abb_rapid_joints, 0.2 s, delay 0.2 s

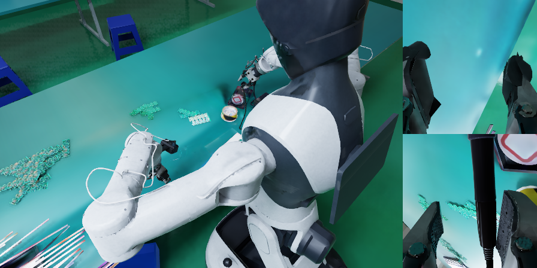R joints -7 -22 -5 -77 99 36 4, 533 -397 130, 51 28 -81, -85 1 -53, 44. L joints -4 -12 18 -118 25 -32 -55, 314 303 142, 4 -17 -98, -96 -26 0, 52. Camera -174 501 999, 50 -42 -76, -65 -76 0
T_ROB_R: MoveAbsJ [-7.3,-21.8,-4.9,-76.8,99.3,36.2,4.0], vmax, fine, tool0;
T_ROB_R: g_MoveTo 43.8;
T_ROB_L: MoveAbsJ [-3.5,-11.7,17.8,-117.6,24.8,-32.0,-55.3], vmax, fine, tool0;
T_ROB_L: g_MoveTo 52.4;

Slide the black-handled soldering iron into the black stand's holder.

T_ROB_R: MoveAbsJ [-7.3,-21.7,-4.9,-76.9,99.3,36.1,3.9], vmax, fine, tool0;
T_ROB_R: g_MoveTo 45.3;
T_ROB_L: g_MoveTo 53.3;
